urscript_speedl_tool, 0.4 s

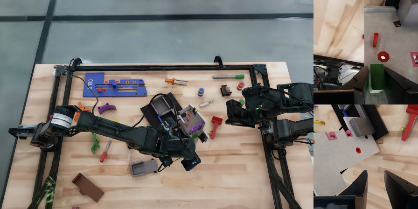R 246 822 321, -58 82 2, 82 58 -3, 19. L 110 898 282, 61 71 36, -51 0 86, 15. Camera 1041, -1 90 43, 100 1 0

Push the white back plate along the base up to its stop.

speedl(in_tool([0.000, 0.000, 0.000, 0.00, 0.00, 0.00]), a=5) # right
rq_move(193) # right
speedl(in_tool([0.002, 0.018, 0.000, 0.00, 0.00, 0.00]), a=5) # left
rq_move(211) # left
